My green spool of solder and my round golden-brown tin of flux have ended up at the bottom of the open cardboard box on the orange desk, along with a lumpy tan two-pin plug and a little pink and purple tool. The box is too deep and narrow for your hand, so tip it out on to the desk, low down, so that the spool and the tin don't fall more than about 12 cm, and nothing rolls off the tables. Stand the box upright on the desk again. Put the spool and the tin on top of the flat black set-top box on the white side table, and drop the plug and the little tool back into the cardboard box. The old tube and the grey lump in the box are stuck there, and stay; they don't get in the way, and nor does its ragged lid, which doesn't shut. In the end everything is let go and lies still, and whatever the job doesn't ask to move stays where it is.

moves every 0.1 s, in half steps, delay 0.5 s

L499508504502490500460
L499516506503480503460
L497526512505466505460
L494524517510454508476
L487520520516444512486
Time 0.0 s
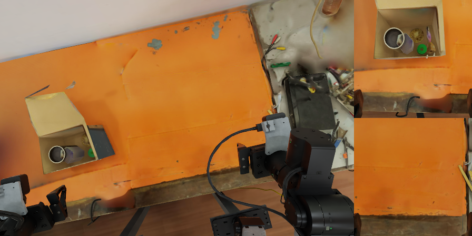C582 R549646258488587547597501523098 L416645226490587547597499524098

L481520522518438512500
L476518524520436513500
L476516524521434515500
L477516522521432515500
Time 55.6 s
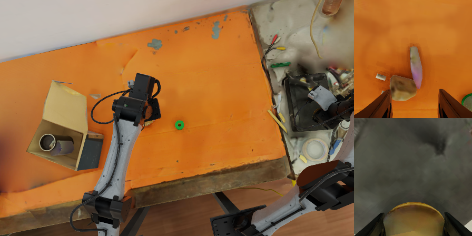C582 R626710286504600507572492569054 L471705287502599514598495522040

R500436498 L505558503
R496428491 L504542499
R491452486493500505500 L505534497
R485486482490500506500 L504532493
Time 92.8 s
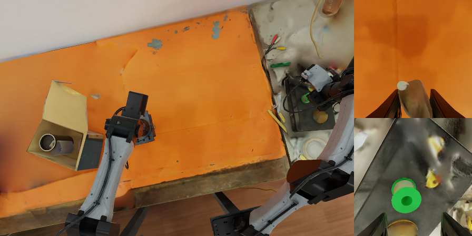C582 R616697301510598519574480564050 L472706272516598509475496597028

hold
L480482496502500502500
L463462490503502507500
L434432482506502511500
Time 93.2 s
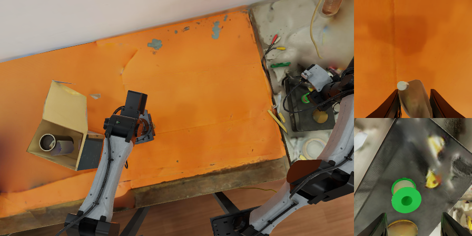C582 R616697301510598519574480564050 L472705273516598509475495597028

L413400475509502516500
L400374472514504519500
L394360469518504520500
L401382466514506519500
L408410463510506519500
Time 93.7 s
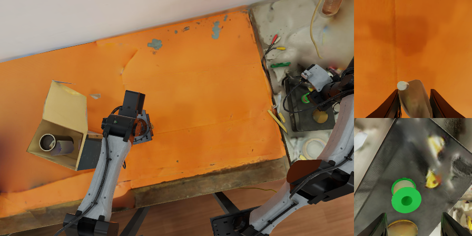C582 R616697301510598519574480564050 L468705271515599507475497597028

L414432465506506518500
L443452471503506515500
L440456473505506513500
L432454473509506514500
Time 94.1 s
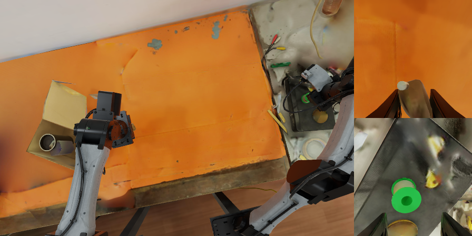C582 R616697301510598519574480564050 L453689269508599513475489596028

L419450470511506515500
L432456473510504512500
L432466473508504512500
L433478471505506513500
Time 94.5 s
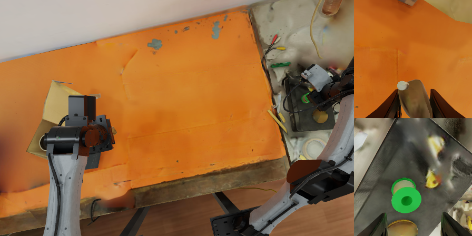C582 R616697301510598519574480564050 L441684265503599512477489597028

L421480466505506513500
L436478474506504511500
L439482479508504512500
L449488483508506512500
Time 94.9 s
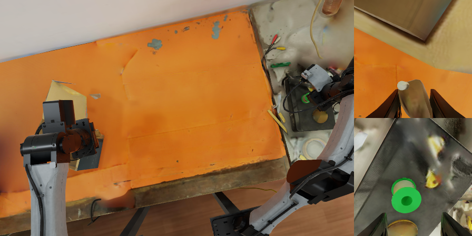C582 R616697301510598519574480564050 L430679263500599516478484596028

L450494483508506512500
L452490485510504510500
L465486492510504510500
L474486496510504508500
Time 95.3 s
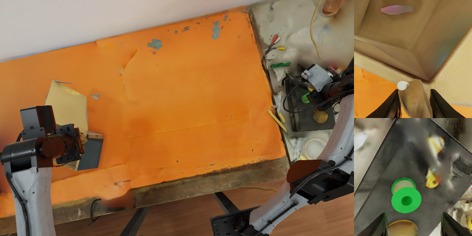C582 R616697301510598519574480564050 L419680259498599515478485596028

L482490498510504508500
L482494496508502508500
L483492494508500508500
L482490498510500508500
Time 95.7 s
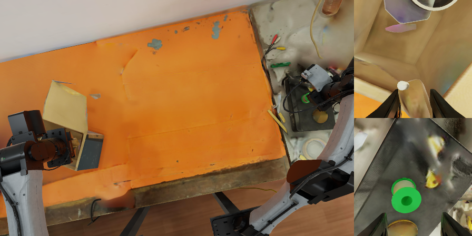C582 R616697301510598519574480564050 L412682256497599514480485597028

L486486497510500508500
L486486497511502506500
L486486499511502506500
L488484499509500506500
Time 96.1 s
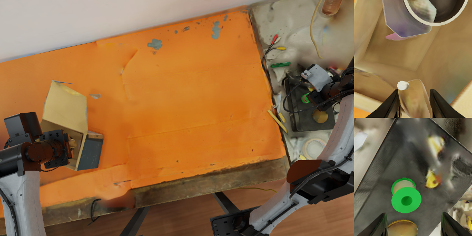C582 R616697301510598519574480564050 L410685256497599514481485597028

L492482500509500506500
L498480502509500506500
L498480500509500506500
L498480500509500506500
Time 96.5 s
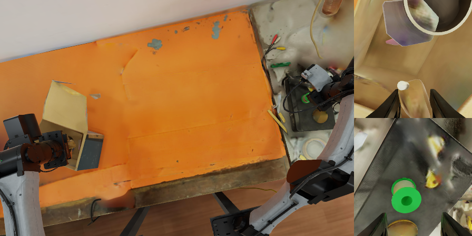C582 R616697301510598519574480564050 L408686255496599515481485597028

L498480500507500506500
L498480500507500506500
L498486502505500505500
L498494500
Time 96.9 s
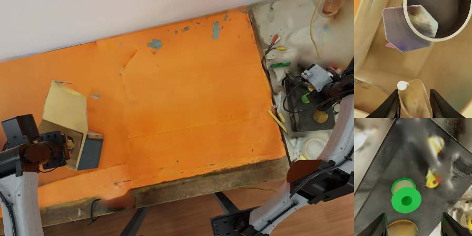C582 R616697301510598519574480564050 L408686255496599515481484597028

hold
L500506500
L500504500
hold
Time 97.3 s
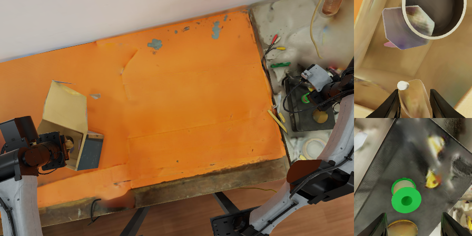C582 R616697301510598519574480564050 L408684255494598519481480596028

hold
hold
L500504500498500498522
L500502500498500498522
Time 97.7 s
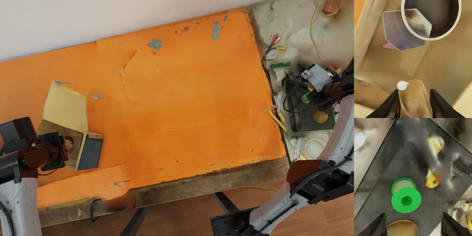C582 R616697301510598519574480564050 L407684255493598519481480596028

L500502500498500498513
hold
hold
hold
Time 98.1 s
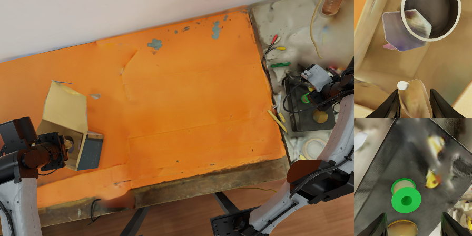C582 R616697301510598519574480564050 L407684255493598519481480596037

hold
hold
L502490502
L502478502
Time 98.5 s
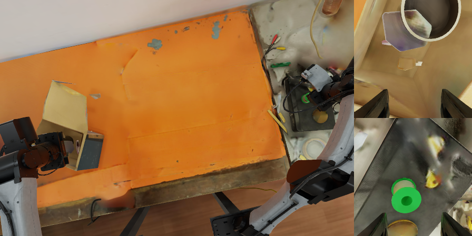C582 R616697301510598519574480564050 L407684255493598519481480596050

L502460500
L503450497
L503466495
L506488491
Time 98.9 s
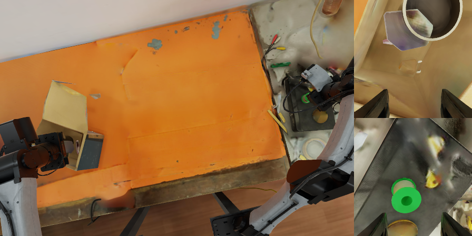C582 R616697301510598519574480564050 L407683255493598519481480596050

L506508489492502498500
L504512493
L501508496
L500506498
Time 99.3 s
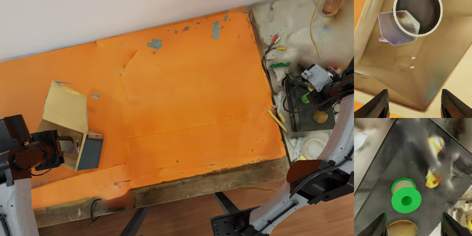C582 R616697301510598519574480564050 L407675257492597522482477596050

L500506498
L500506500
L498504500
hold
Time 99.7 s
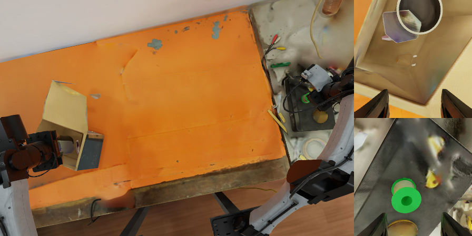C582 R616697301510598519574480564050 L407675255493598520482479596050

hold
hold
hold
hold
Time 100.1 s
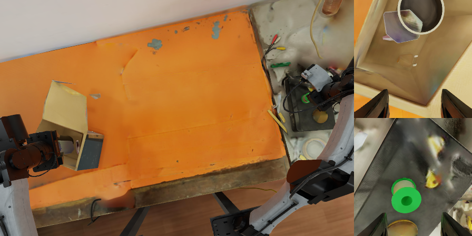C582 R616697301510598519574480564050 L407675255494598519482480596050

hold
hold
hold
hold
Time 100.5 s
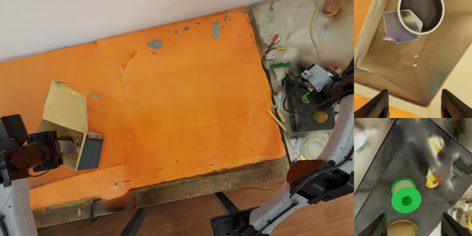C582 R616697301510598519574480564050 L407675255494598519482480596050

hold
hold
hold
hold
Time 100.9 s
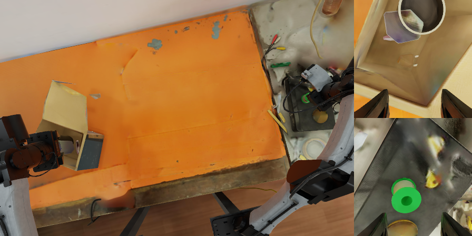C582 R616697301510598519574480564050 L407676255494598519482481596050

done
